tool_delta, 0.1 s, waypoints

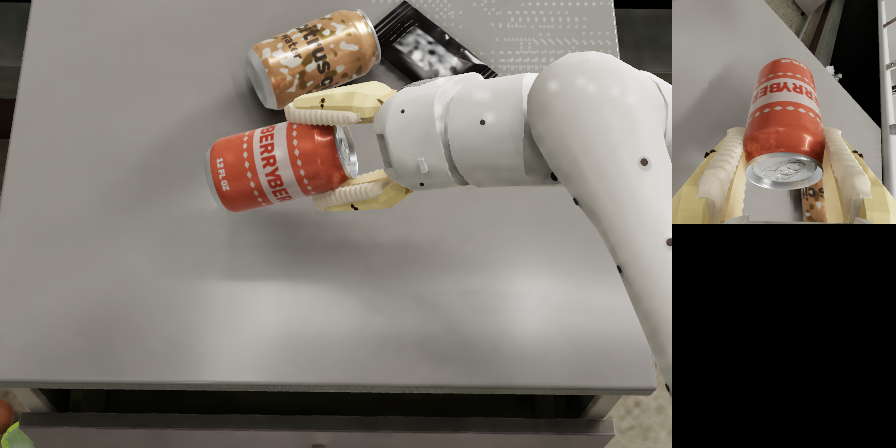R -20 812 441, -79 59 20, -29 -63 72, 64. Camera 913, 0 91 42, 100 0 0

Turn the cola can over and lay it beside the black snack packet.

R450505459477480482494
